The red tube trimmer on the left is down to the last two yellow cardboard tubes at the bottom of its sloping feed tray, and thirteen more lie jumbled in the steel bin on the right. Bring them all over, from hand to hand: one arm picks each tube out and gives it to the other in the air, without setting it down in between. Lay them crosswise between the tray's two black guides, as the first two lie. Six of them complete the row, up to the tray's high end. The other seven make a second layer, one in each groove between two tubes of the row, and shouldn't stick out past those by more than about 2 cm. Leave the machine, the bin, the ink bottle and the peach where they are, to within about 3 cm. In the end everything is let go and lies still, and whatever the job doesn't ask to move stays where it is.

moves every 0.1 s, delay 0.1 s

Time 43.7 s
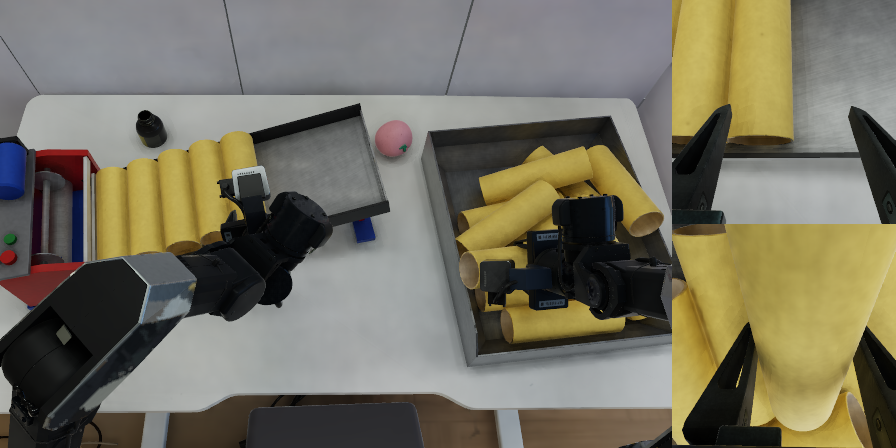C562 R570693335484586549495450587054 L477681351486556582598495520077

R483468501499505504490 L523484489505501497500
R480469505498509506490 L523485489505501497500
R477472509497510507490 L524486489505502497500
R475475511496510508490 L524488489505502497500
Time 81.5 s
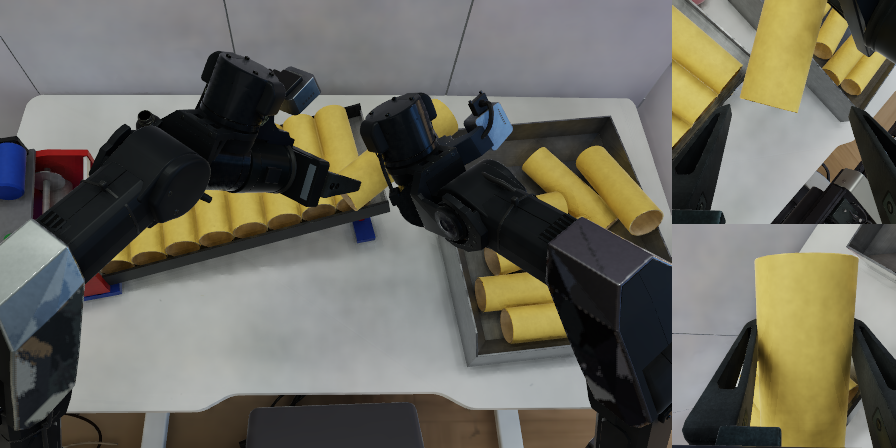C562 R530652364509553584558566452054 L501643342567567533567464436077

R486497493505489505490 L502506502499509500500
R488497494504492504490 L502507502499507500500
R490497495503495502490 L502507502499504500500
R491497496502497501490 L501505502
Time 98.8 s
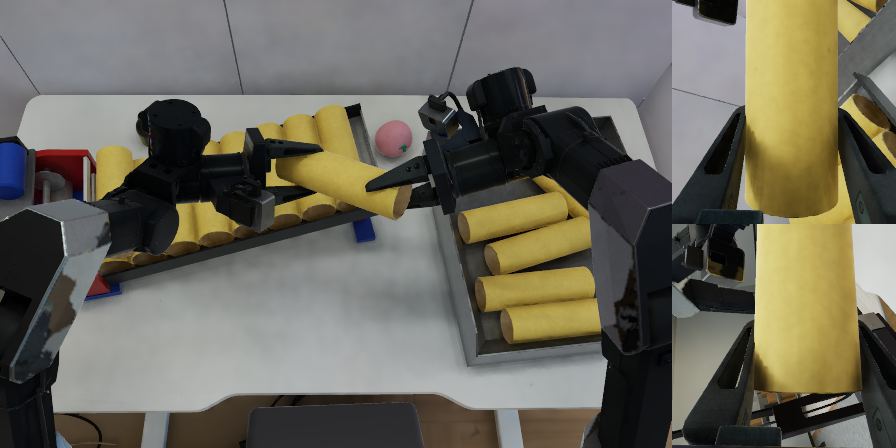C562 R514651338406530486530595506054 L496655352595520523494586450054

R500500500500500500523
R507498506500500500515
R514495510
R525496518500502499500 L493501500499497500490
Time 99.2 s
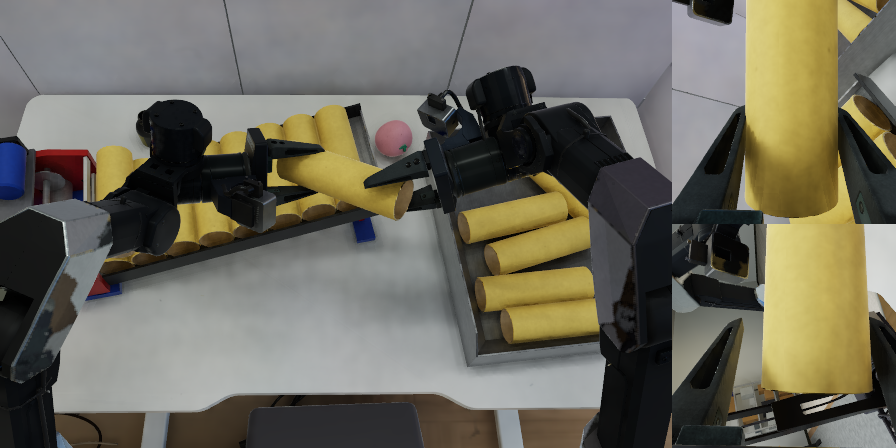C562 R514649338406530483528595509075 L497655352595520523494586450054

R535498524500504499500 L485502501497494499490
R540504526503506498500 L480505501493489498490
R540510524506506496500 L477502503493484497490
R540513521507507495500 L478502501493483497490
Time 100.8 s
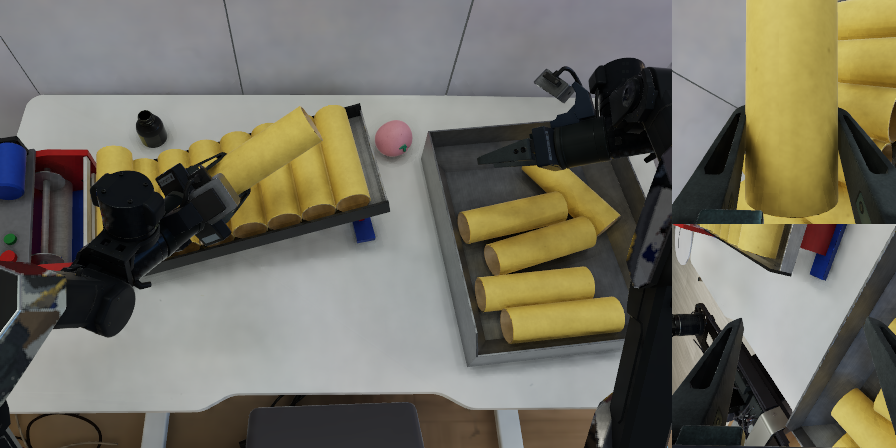C562 R560669363419557515557570543075 L466663355549531581559557443054

R539521513506504491500 L482503499492484497490
R539522514506504491500 L482503499492484497490
R540520513507504491500 L482503499492485497490
R540521512506504490500 L481502500493485497490
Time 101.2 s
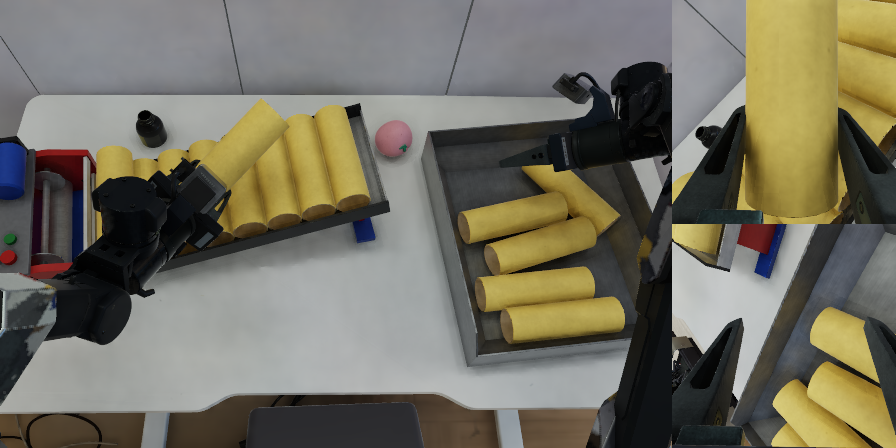C562 R571676369427565523566557549075 L458666354531540586574547452054

R540521512505503490500 L481500501493484497490
R538520512505503490500 L482500501493484497490
R537520512505503490500 L482500501493484497490
R534515510505502489500 L482500502493484497490
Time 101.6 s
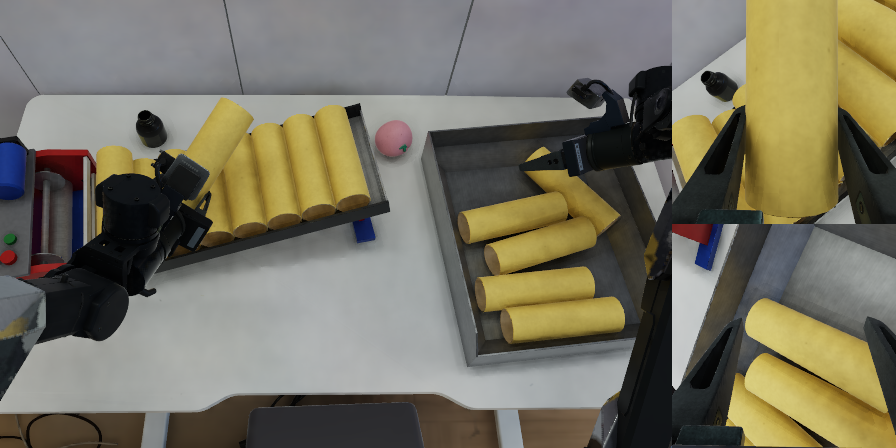C562 R581683373436571528572545553075 L450668354514548587585540464054

R531513509504502489500 L482500502493484497490
R527510510504502489500 L484499502493484497490
R525507510504502489500 L485500502493484497490
R519504506503502494500 L492499502496491499490
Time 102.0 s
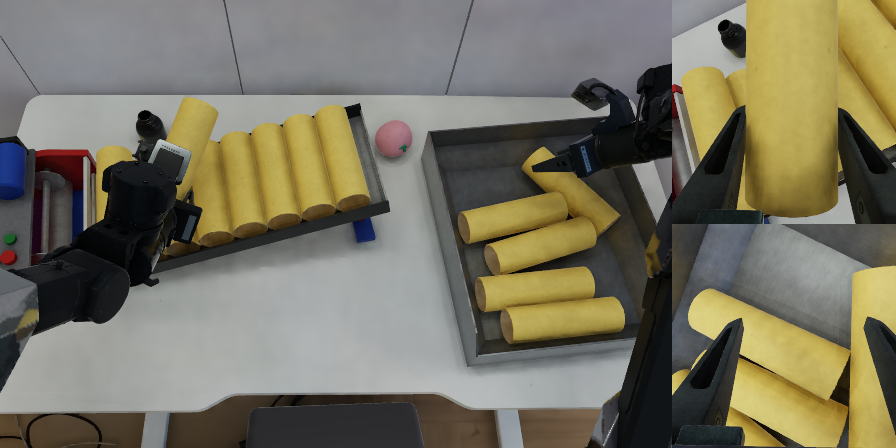C562 R589688377448579533578528556075 L443669353494558581594531484054

R517503505503502494500 L493499502496490499490
R519505505503501490500 L491501501493485498490
R515504503501501493500 L496500501495491499490
R512502502501501493500 L497499502496491498490
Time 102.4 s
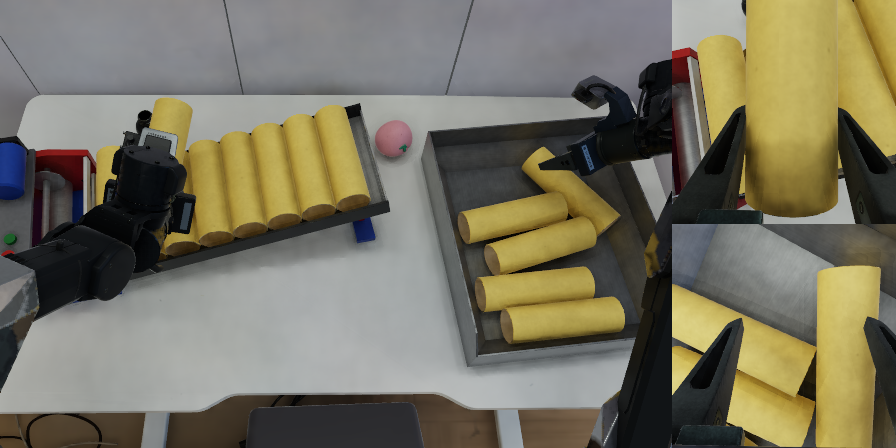C562 R592689380455582536579519558075 L440669353485563576596529495054

R513502503502500490500 L494500501494486497490
R509502502501500494500 L497500502495492499490
R507501502501500493500 L498500502495492499490
R509503503501499490500 L495501500493486497490
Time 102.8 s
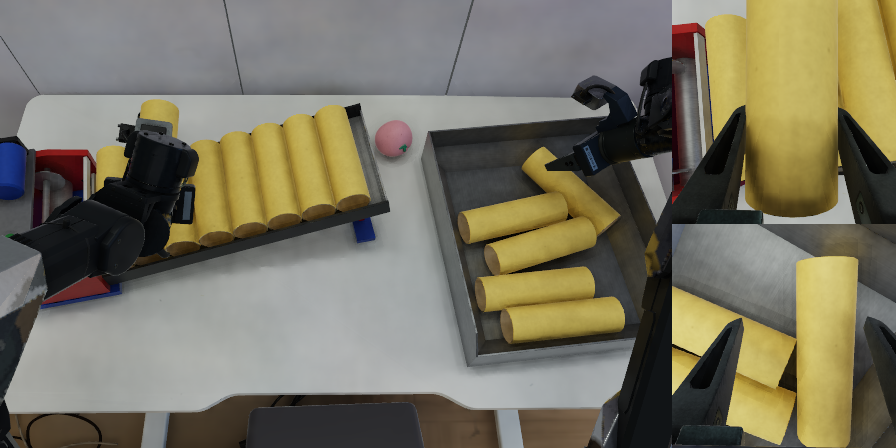C562 R596690381465586537581508558075 L438670353475569568596525509054

R506501504501499492500 L494500501494488498490
R505502504500499495500 L494500502497493499490
R504501503500499497500 L495499502499496500490
R502503501 L496499501
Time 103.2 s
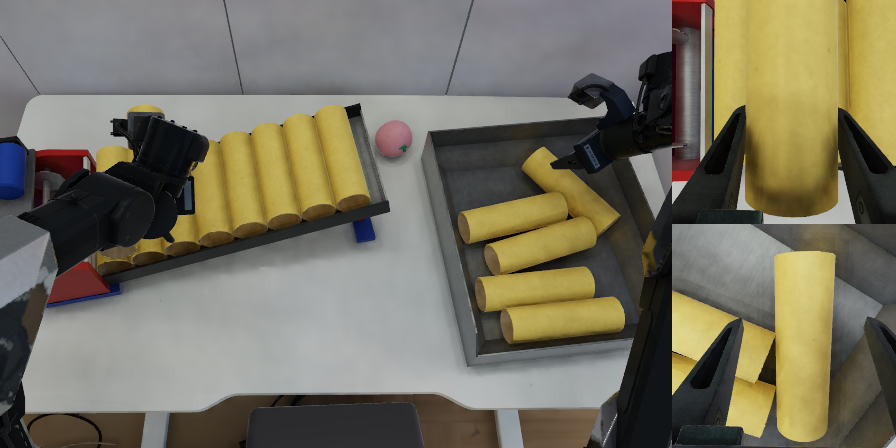C562 R598690382471588538580501560075 L437670353469574560595524519054

R501503500 L498500501
R501502500 L498500500
R501502500 L498500500
L498499500
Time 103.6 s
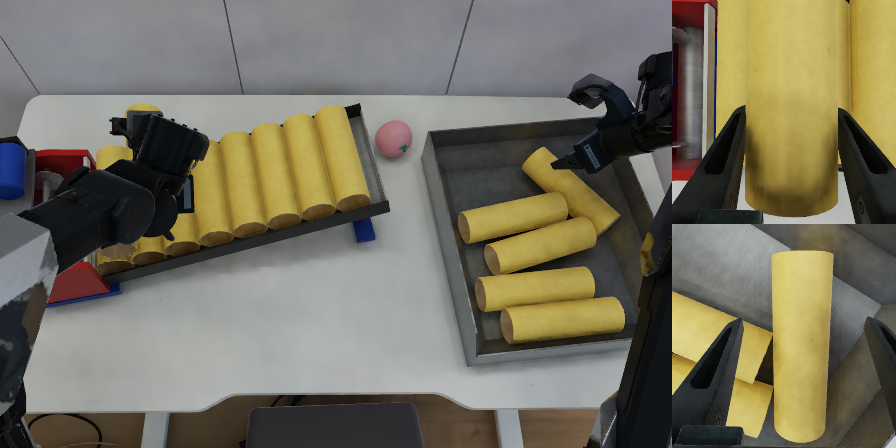C562 R599690382471588538580500560075 L436670353469574560595524519054

hold
hold
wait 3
R499508501 L501510500500500502490
R499516503 L501520499499500503490
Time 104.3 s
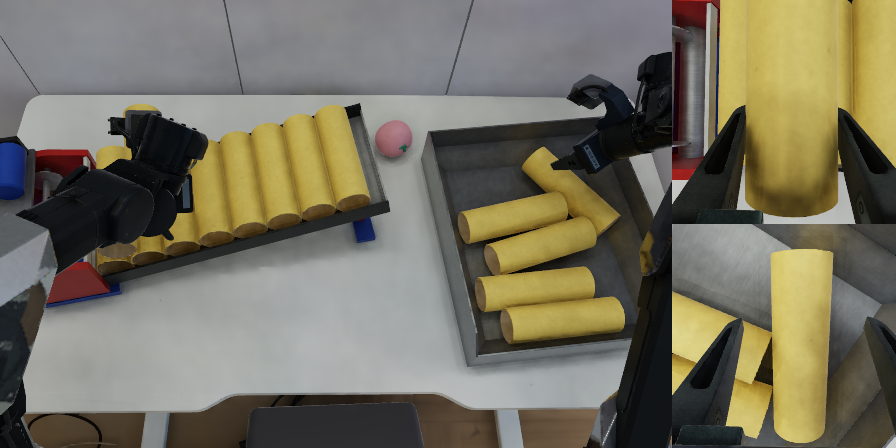C562 R599691383472588538580500560075 L436670354468573561595525521054

R498523503 L501530497498501504490
R497524504 L500534496497501506490
R497526503 L498530496498501504490
R497526503 L496527497
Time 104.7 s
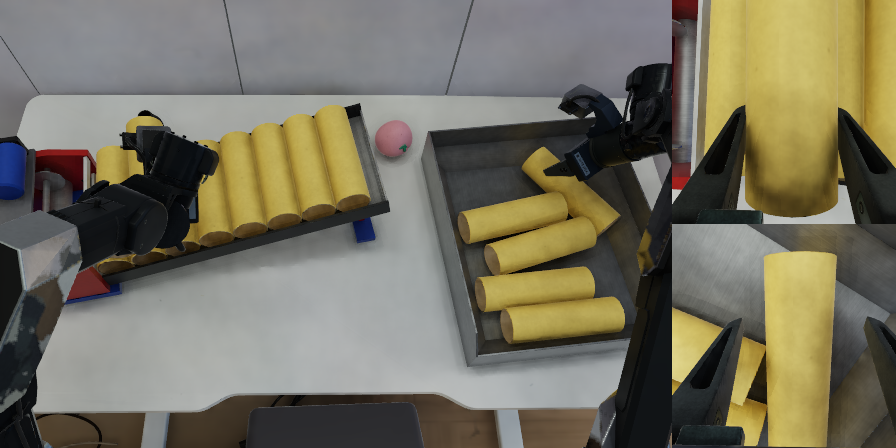C562 R598699384472588538580500560075 L435679354464572559593529521054

R497525502 L495520497
R497525502 L496515497
R497520502 L498509498499501500514
R498515502 L499504499499501500507
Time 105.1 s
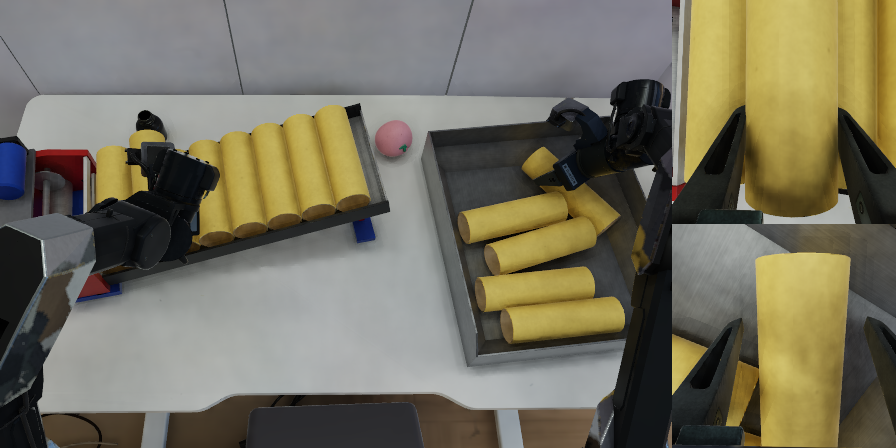C562 R597709385472588537580500560075 L434686353464572560593530520057

R499508501501501500466 L500503499
R499503501501501500466 L500503499
R499500499500500500480 L504493497
R499498501500500500489 L507484495
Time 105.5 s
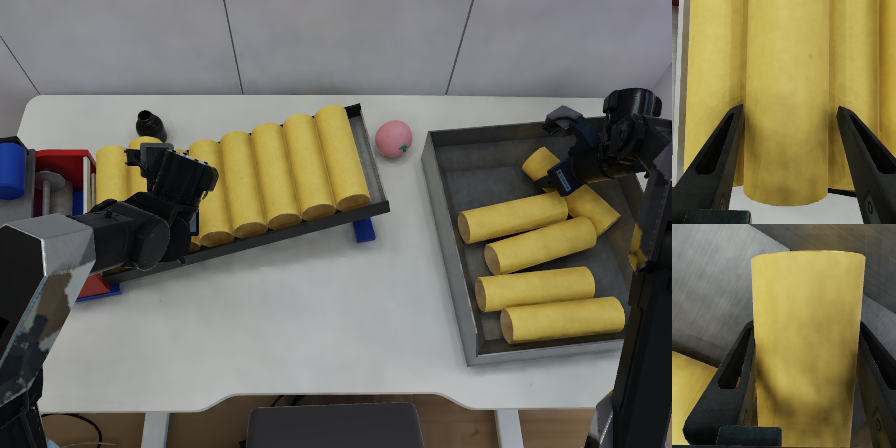C562 R597712385472588538581501559053 L433686352463573558593531520061

R499497501501500500489 L512474495
R499498501501500500489 L516466496
R500491500 L520468496503504497517
R500483501 L522471496504506496517
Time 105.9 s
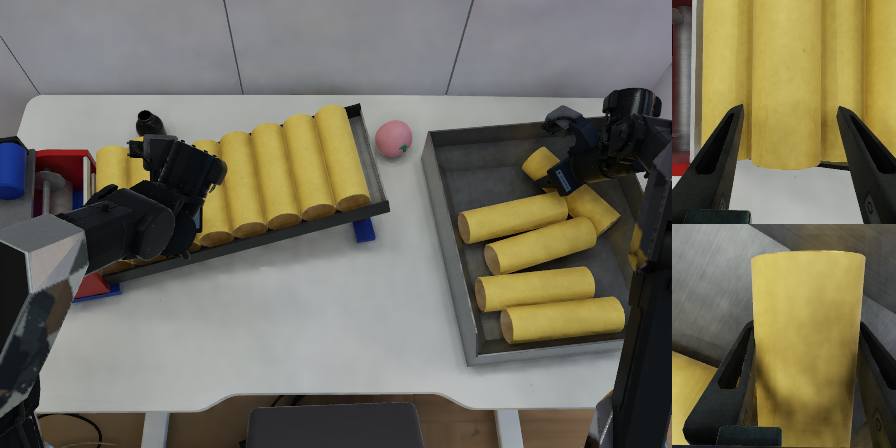C562 R597712385472588538580500559054 L437678351464573558593531519065

R498469501 L524474494505507496509
R496458501502502501490 L525476494505508495500
R491456500503504503490 L523480494504508495500
R487459499504504504490 L519483496503506496500
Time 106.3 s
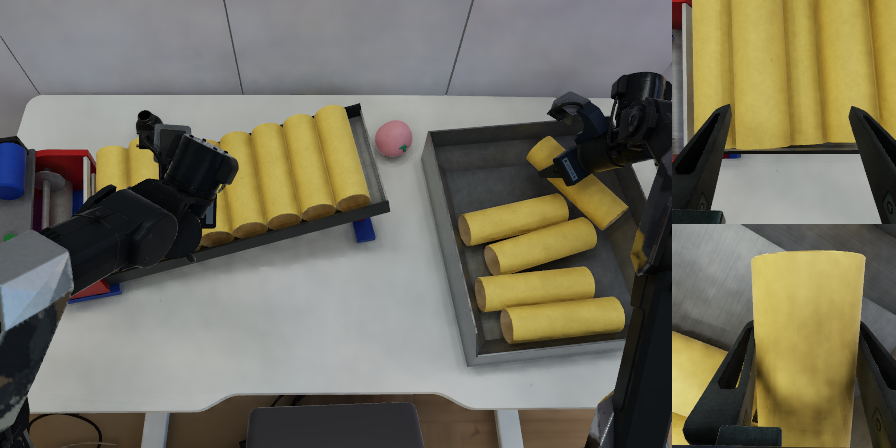C562 R596701385472588538582502557054 L445669349473571565596525513077

R485462497503504504490 L518485496503506497500
R488475497502503503490 L513490497502504498500
R486476496502503503490 L513489496502504498500
R483473494502505504490 L515488496503505497500
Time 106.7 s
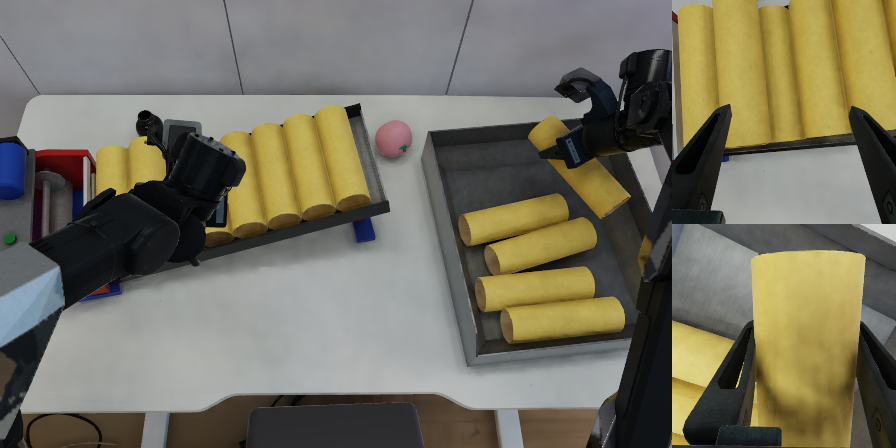C562 R591688384471586543585503552054 L451664349479570569597521508077

R479467495503505505490 L518485495503506497500
R485474497504502503490 L513489497502504498500
R485476497503502503490 L514490497502504498500
R481475495502505505490 L515490495502505497500
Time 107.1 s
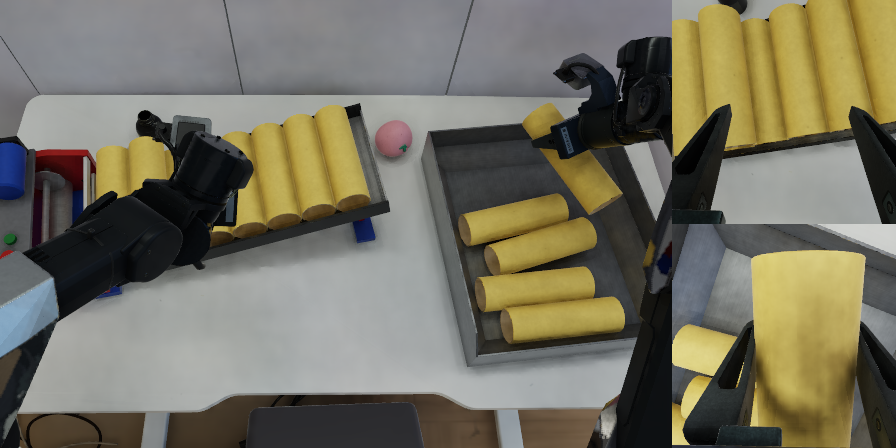C562 R585678382469583547588507546054 L456660348485568572598518504077

R476469494503505505490 L519487495503506496500
R483475496504502503490 L513489496502504498500
R485476496503503503490 L514490497502504498500
R482475494502505504490 L517490496503505497500
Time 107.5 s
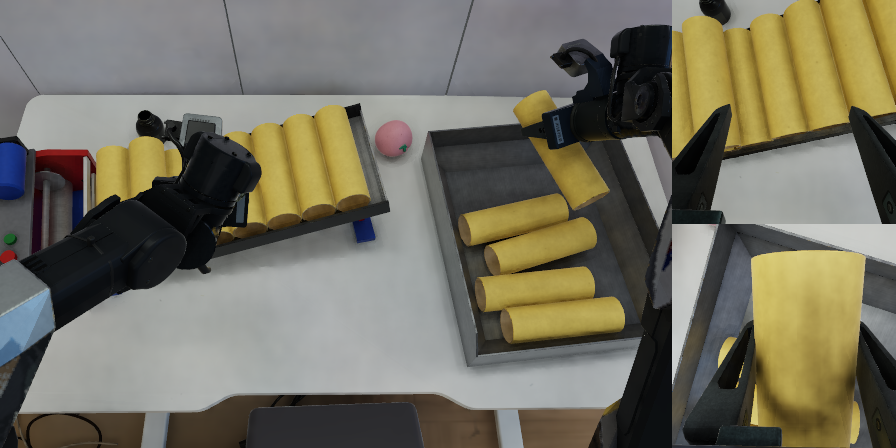C562 R578668380467579551591511541054 L461657347491566574599514500077

R476470493503505504490 L520489495503506497500
R483476495503503503490 L514491496502505498500
R482479496504503503490 L517491496503505497500
R478479494503506505490 L522489495504506496500
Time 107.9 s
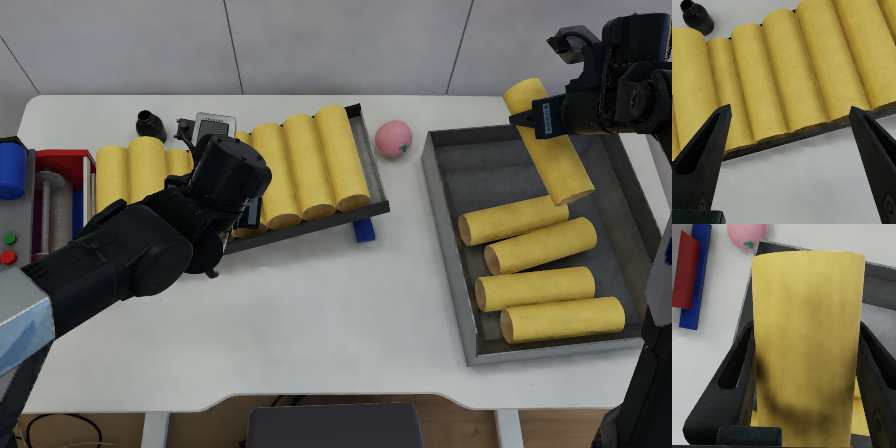C562 R570659377466576555592516535054 L466654346497564577599511494077

R477480493503504504490 L521490494503506497500
R475479493505505505490 L524490493503506497500
R473482493505508506490 L529489493504507495500
R466485489504508507490 L534491492505509495500
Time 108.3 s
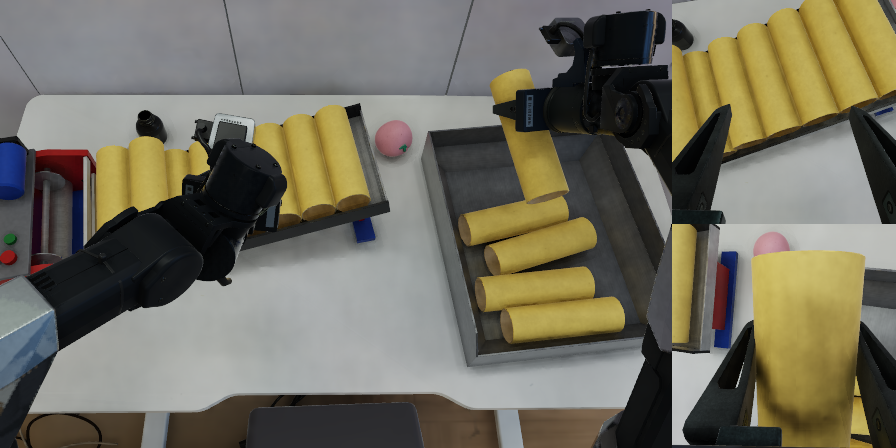C562 R562652375466571562594522526054 L474650344505561579599507488077

R464487489504508507490 L533493492505509495500
R464491488505507507490 L533496491504508495500
R463495488505507507490 L533499491504508496500
R465499488504508507490 L534504491504509496500
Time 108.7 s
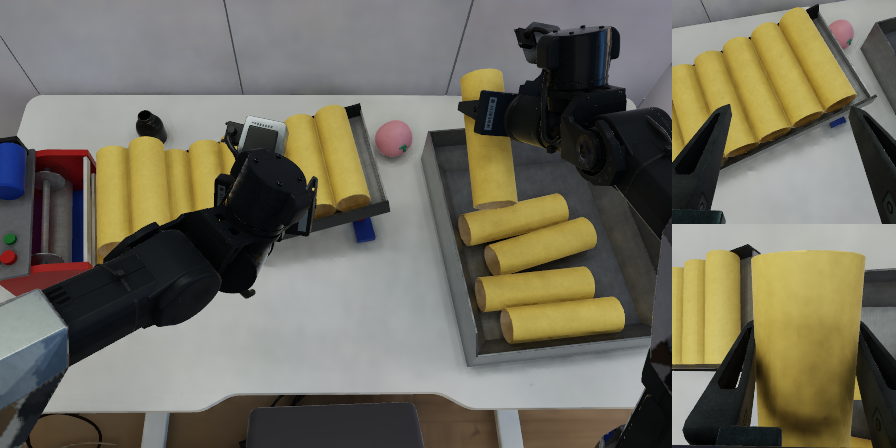C562 R547647370468563571594533513054 L488645343520552583597500477077

R466501489504507507490 L533505491503509496500
R471501491504507507490 L529506491503508497500
R476501492504508507490 L525505492504508497500
R481501493505508507490 L521506493504508496500
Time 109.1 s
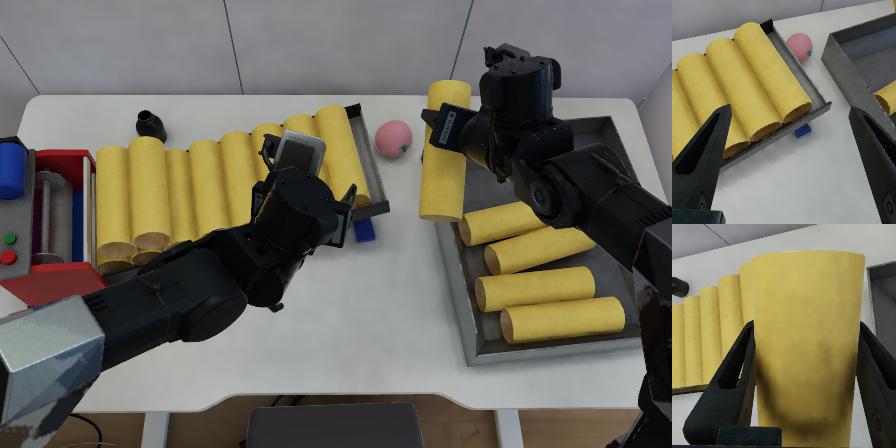C562 R537648367471557577591541504054 L499646341530546584595496468077

R483501494505507507490 L517506494503508496500
R487501495504508507490 L514505494503508497500
R489500496504508507490 L512504495504508497500
R490500497504508507490 L510504495504508496500
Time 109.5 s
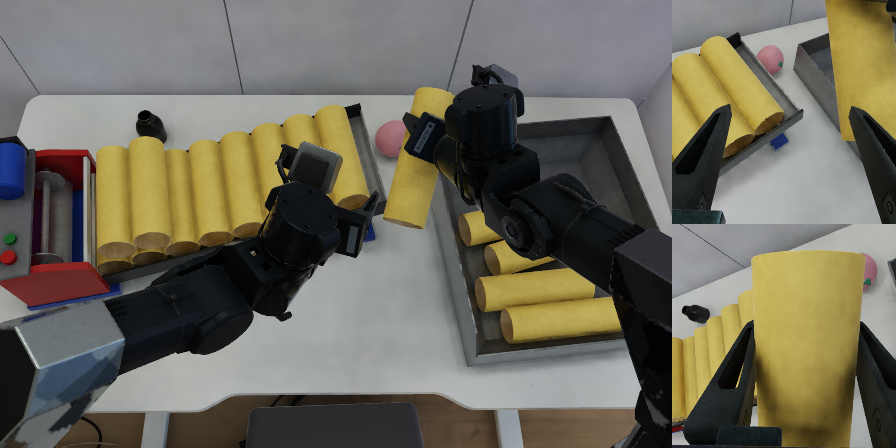C562 R530649365476549584586551494054 L506646340543537582590492457077

R492500497504508508490 L508505496504508496500
R492500498504508508490 L507505497504507497500
R493500498504509507490 L506504498504507497500
R493500498503506505490 L506504498502505498500
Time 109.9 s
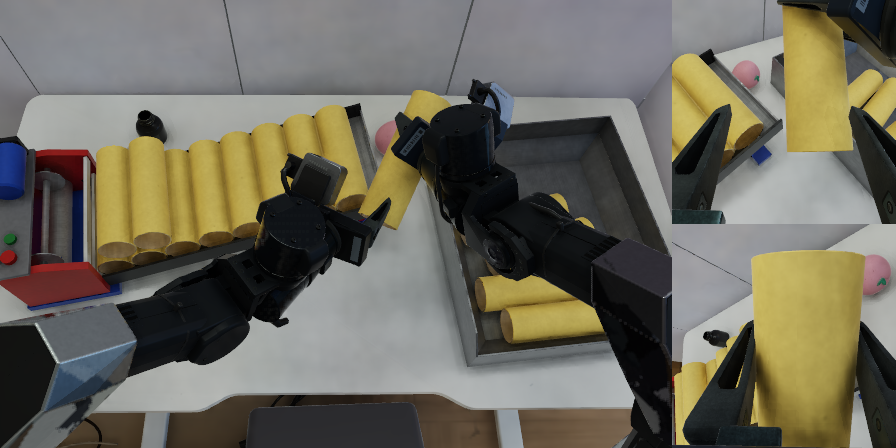C562 R528648364483542589578561486054 L510646338554529579584490446077

R492502498502503503490 L505505498501503499500
R496503499 L503503498
R498502500 L501504499
L501503499
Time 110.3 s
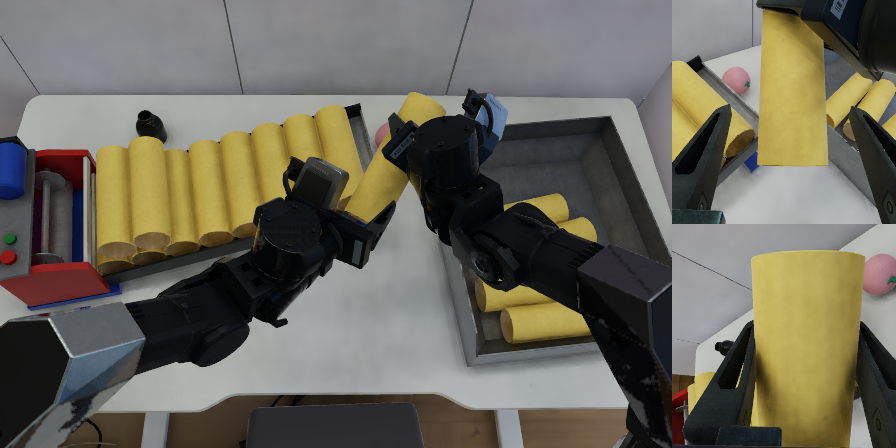C562 R526648363484541590576564485054 L510647338556527578583489445077

L501502499
L501502499
L500502499
L500502499
hold
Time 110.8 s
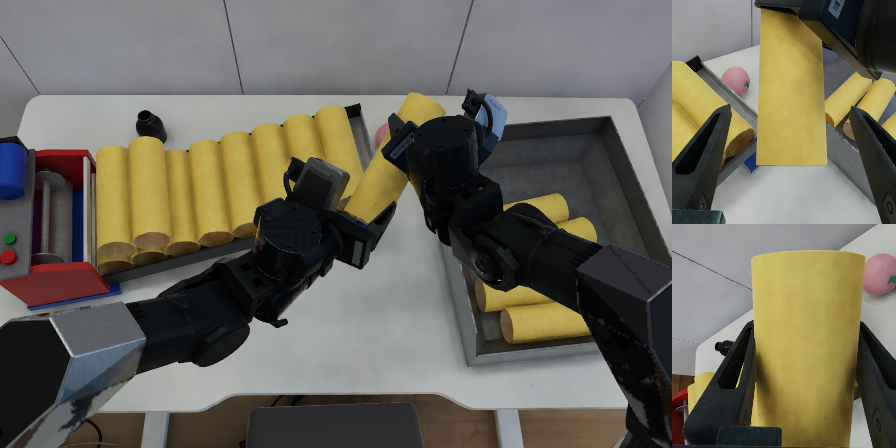C562 R526648363484540590576564485054 L511647338556528578582490444077

hold
hold
L504504503
L508508506
L510512509
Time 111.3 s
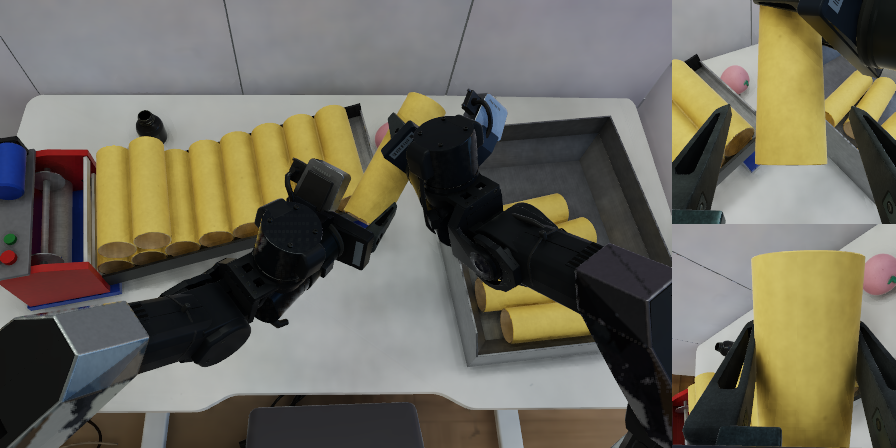C562 R526648363484540590576564485054 L511649338556528578582490444077

L511512510
L510509511
L508509511
L506506510501500499492
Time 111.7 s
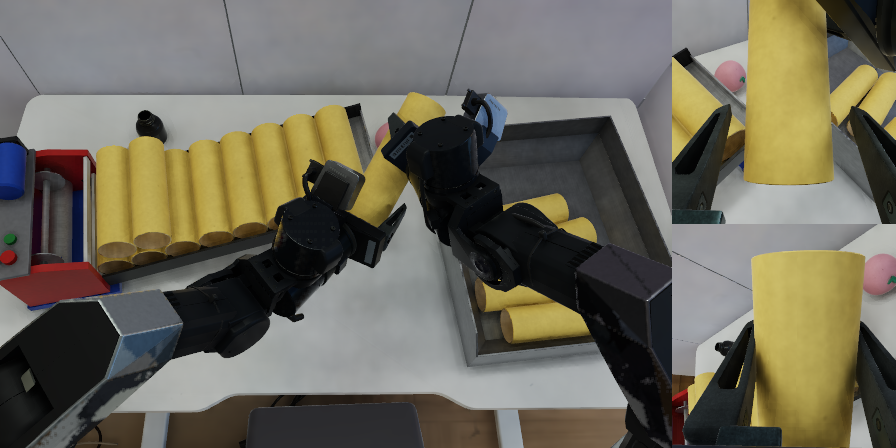C562 R526648363484540590576564485054 L515654342556529577582490444077

L505504508501500499492
L502501505501500499468
L501499503501500500472
L500497502500499500485
